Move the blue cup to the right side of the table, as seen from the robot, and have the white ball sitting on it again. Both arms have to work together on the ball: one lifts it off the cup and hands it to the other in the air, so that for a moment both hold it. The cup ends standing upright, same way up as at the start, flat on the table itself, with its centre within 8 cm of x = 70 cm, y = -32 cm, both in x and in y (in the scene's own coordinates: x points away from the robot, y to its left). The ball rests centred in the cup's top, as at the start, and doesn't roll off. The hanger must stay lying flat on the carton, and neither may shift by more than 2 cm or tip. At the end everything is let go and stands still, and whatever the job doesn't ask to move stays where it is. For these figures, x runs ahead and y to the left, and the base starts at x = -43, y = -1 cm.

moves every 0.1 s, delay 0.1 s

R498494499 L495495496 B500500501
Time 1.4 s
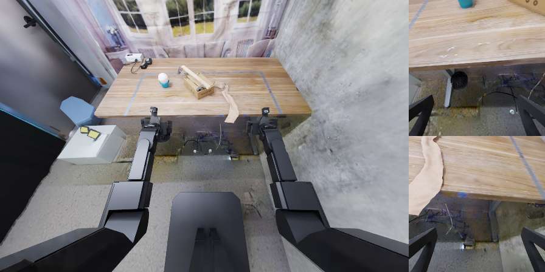C559 R577630351510553584598483499100e582606233 L439630351492553584599513501099e434607232

R495488497501498500500 L491490493
R490477495504493500500 L482480486499501498500
R487469493506489499500 L472475479498501497500
R488467489507487498500 L461465475499500498500
R489465488507485498500 L460460472499500497500
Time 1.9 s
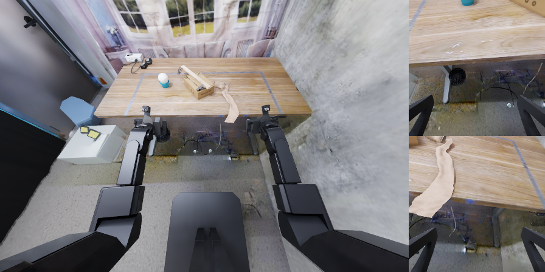C559 R573623349503550587598482507100e585605231 L433625345497557582600508499099e428605228

R487464488507485498500 L459457471499501498500
R487464489508485497500 L460457471499501498500
R486466489507486498500 L463461474499501498500
R487469488506487498500 L467465476499501498500
R489475490504491499500 L474474481
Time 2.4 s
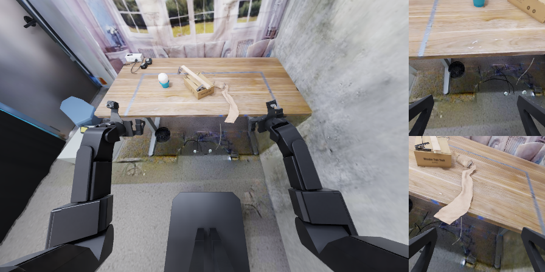C559 R567607345483541590593478528100e594602228 L417608332504562578600499496099e415600219

R491481491502495499500 L479479485
R493490494501497500500 L491489491
R496495496 L495494496
R498499497 L499497499
R498500497 L499498499
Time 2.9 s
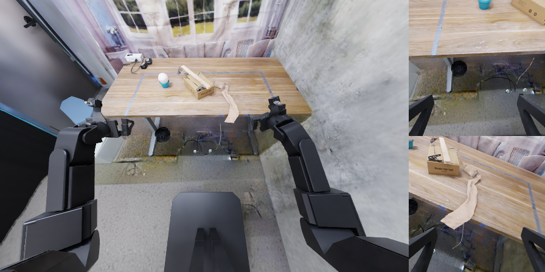C559 R565601343478538590592476532100e597601228 L410602327503562578600500496099e410597215

R498499497 L499498499
R498500497
R499500497
R500500498
hold
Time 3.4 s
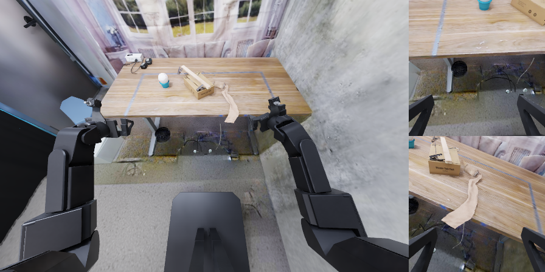C559 R564601343477538590591476533100e598600228 L410602327503562579600500496099e410597215

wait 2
B505499499
B510498499
B514498498
B518497498
B520496498
B521496497
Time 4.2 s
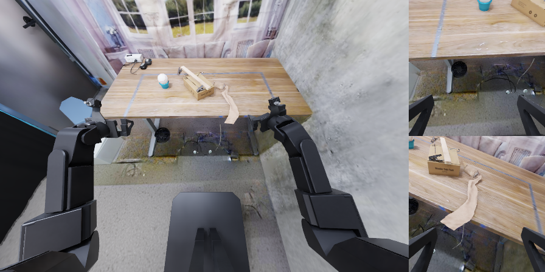C560 R563599341477538590591476533100e596598226 L408600326503562578600500496099e408594213

B521496497
B521496497
B521496497
B521496497
B521496497
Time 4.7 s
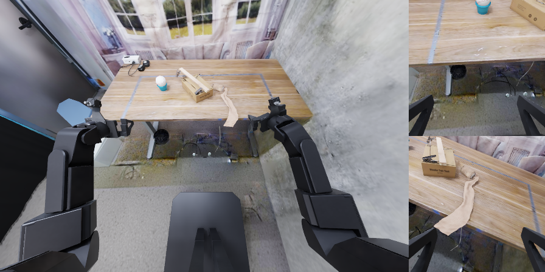C560 R565603343477538590591476534100e599602228 L411604328503562578600500496099e411599215

B521496497
B521496497
B521496497
B521496497
B521496497
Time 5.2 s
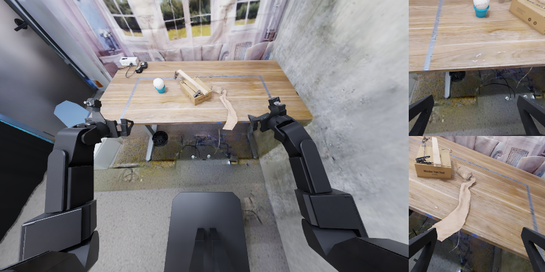C560 R563601342477538590591476533100e596601227 L408602327503562578600500496099e408597214

B520496497
B520496497
B520496497
B520496497
B521496497
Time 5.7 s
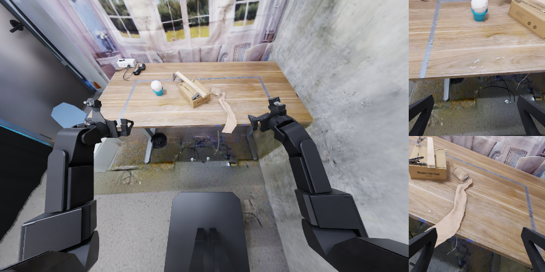C560 R560598344477538590591476533100e593598228 L406599328503562578600500496099e405594216

B521496497
B521496497
B521496497
B521496497
B521496497
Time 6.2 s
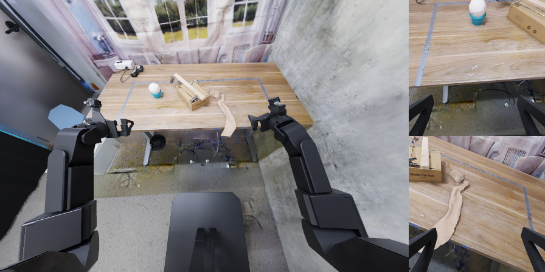C560 R564601345477538590591476534100e597600229 L410602329503562578600500496099e409596217

B521496497
B521496497
B521496497
B521496497
B521496497
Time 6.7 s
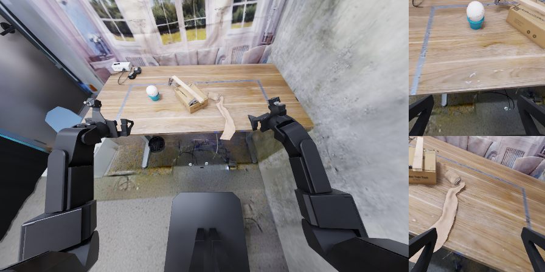C560 R564603341478538590592476532100e595602225 L409604327504562578600500495099e407599214

B520496497
B520496497
B520496497
B521496497
B521496497
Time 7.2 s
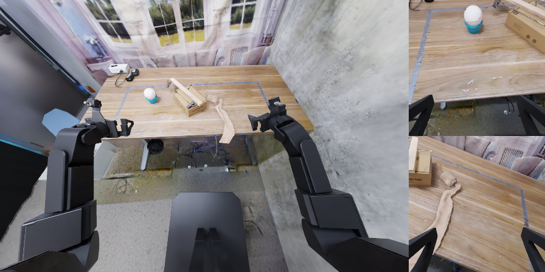C560 R565601343477538590591476534100e598601228 L410602328503562578600500496099e410597215

B521496497
B521496497
B521496497
B521496497
B521496497
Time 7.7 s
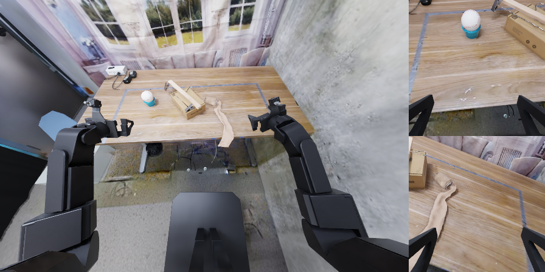C560 R564601344477538589591476534100e598601229 L410602328503562579600500496099e410597215

B521496497
B521495497
B521495497
B520496497
B520496497
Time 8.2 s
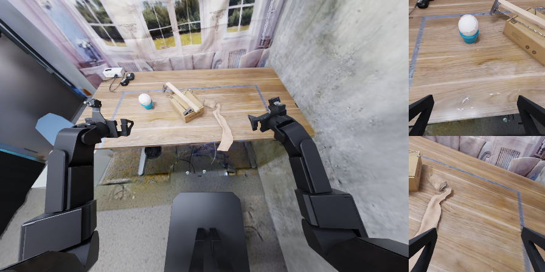C559 R566602345477538589591476534100e600602230 L412603329503562579600500496099e412598216

B520496497
B521496497
B521496497
B521496497
B521496497
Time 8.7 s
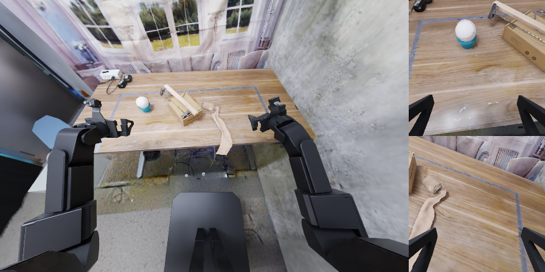C560 R567602341477538590591476533100e601602225 L413603325503562578600500496099e412598213

B521496497
B521496497
B521496497
B521496497
B521496497
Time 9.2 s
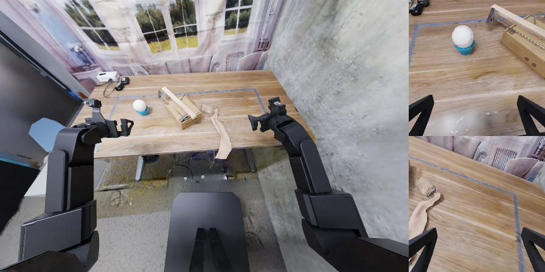C560 R565601344477538589591476534100e598601228 L410602328503562579600500496099e410597215

B521496497
B521496497
B521496497
B520496497
B520496497
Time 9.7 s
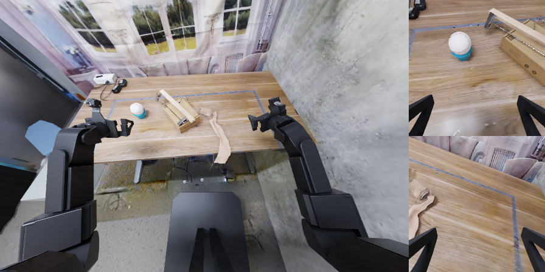C560 R565599342477538590591476534100e599599226 L411600326503562579600500496099e411595213

B520496497
B521496497
B521496497
B521496497
B521496497
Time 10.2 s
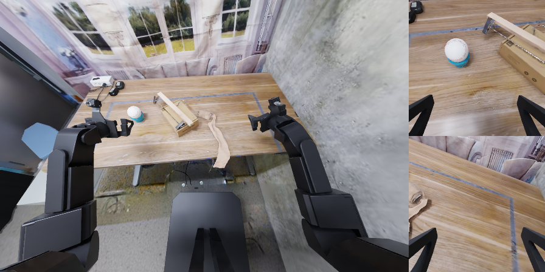C560 R567602342477538590591476534100e600601226 L412603326503562578600500496099e412597214

B521496497
B521496497
B521496497
B521496497
B521496497
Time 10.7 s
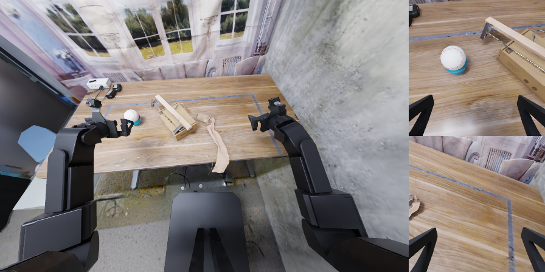C561 R566599341477538589591476534100e599599225 L411600325503562579600500496099e411595212

B521496497
B521496497
B520496498
B520496497
B520496497
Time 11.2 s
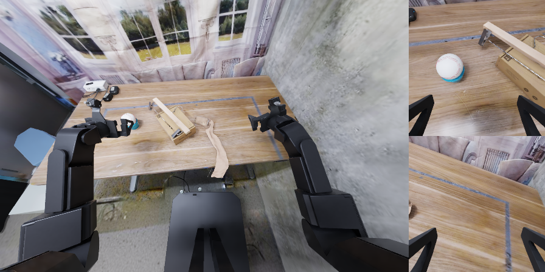C559 R569598346478538590591476533100e601598230 L415599332504562578600500495099e413594219

B521496497
B521496497
B521496497
B521496497
B521496497
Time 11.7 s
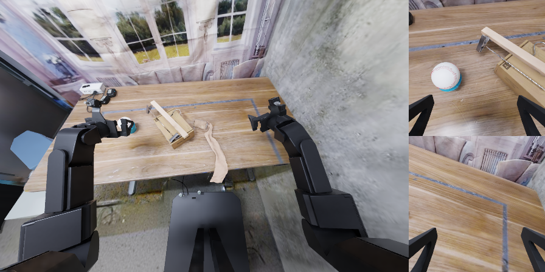C559 R564599344478538590591476533100e596599228 L409600329504562578600500495099e408595217

B516497498
B511498499
B506498499
hold
hold
